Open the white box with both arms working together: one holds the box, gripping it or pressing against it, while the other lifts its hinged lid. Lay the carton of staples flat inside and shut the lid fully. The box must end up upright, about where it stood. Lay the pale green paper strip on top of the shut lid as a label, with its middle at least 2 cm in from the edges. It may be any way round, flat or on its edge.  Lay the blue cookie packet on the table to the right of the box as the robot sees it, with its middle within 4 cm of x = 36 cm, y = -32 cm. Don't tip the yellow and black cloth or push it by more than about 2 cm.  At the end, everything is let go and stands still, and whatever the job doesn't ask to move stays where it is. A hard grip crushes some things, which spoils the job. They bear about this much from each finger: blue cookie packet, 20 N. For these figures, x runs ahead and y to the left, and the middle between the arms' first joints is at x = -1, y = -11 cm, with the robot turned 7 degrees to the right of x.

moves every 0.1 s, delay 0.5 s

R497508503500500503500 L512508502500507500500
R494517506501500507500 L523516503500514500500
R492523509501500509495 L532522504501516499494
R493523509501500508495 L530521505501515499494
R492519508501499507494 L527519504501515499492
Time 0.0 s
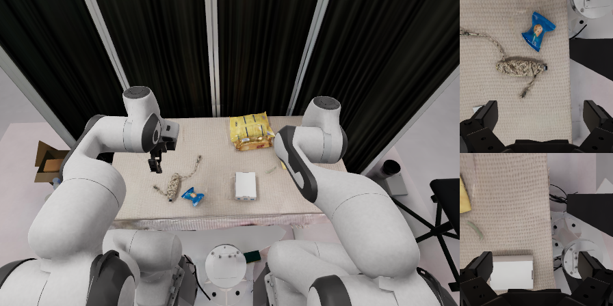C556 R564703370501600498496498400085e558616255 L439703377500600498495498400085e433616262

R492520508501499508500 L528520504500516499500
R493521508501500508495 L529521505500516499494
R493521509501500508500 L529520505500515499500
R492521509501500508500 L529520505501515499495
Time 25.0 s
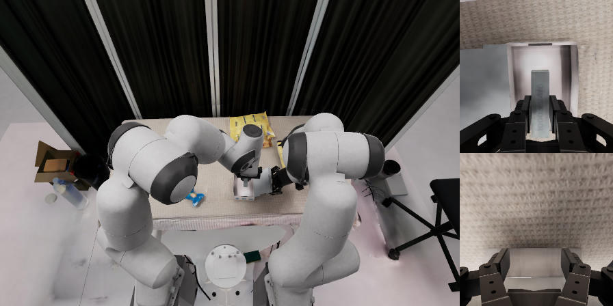C556 R542769388433574501497499400052e558621332 L521754389500600499400500505018e458617325

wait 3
L500513500
L499525500
L499532500
L499525501
L500514501
L500511501
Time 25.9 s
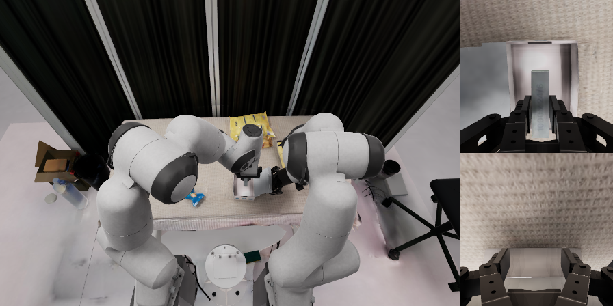C556 R542769388433574501497499400052e558621332 L521755390500600499400500505018e459618325

L500512500
L500511500
L500509501
L500506501
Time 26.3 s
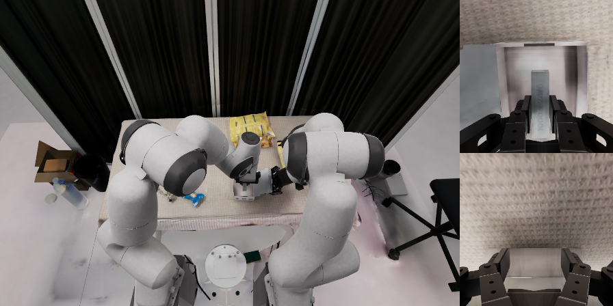C556 R542769388433574501497499400052e558621332 L521766389500600499400500505018e463622331

L500504501
L500505500
L500506501
L500507501
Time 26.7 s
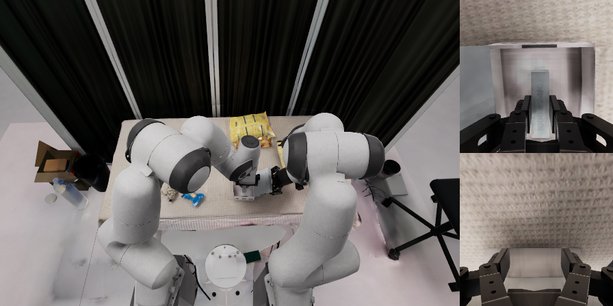C556 R542769388433574501497499400052e558621332 L521770389500600499400500505018e465624334

L500504501
hold
hold
hold
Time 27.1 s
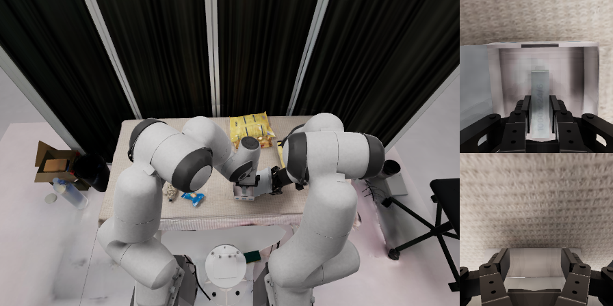C556 R542769388433574501497499400052e558621332 L521772389500600499400500505018e466625335

hold
L500499499500500500514
L499499499500500500511
L499500499500500500511
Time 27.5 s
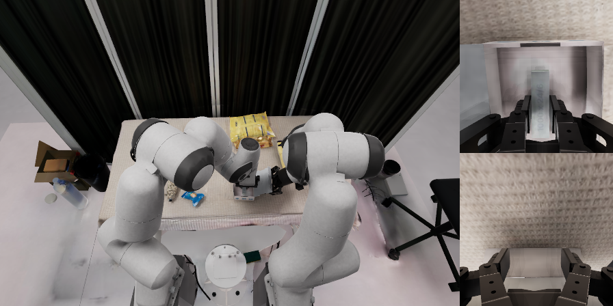C556 R542769388433574501497499400052e558621332 L521774390500600499400500505018e466626336

hold
L500487500
L500473500
L498463499
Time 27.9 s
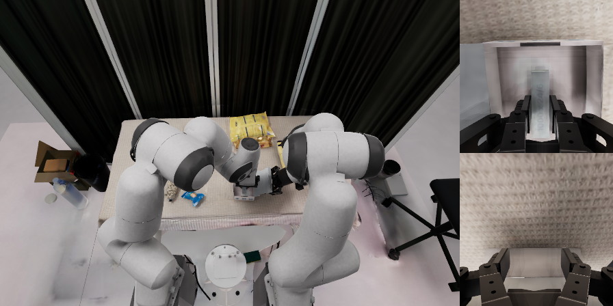C556 R542769388433574501497499400052e558621332 L521774389500600499400500505025e466626335

L496465498
L485481496499493500507
L475492494500486500507
R499486500 L467500492500484500511
